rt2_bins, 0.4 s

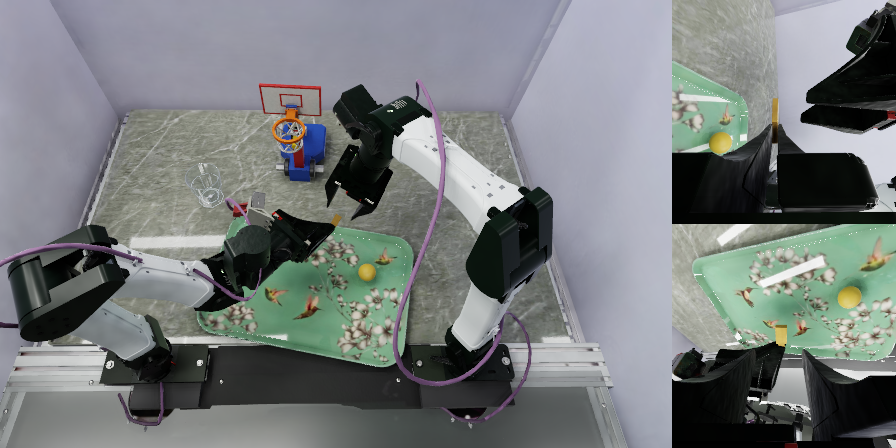R 262 -66 205, 16 23 -96, -41 -87 -28, 50. L 235 -32 168, 78 -61 -15, -3 -28 96, 6. Camera -197 -38 878, 53 -2 -85, -1 -100 1

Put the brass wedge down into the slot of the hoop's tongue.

0 127 129 112 126 131 128 108 128 128 129 127 128 128 255
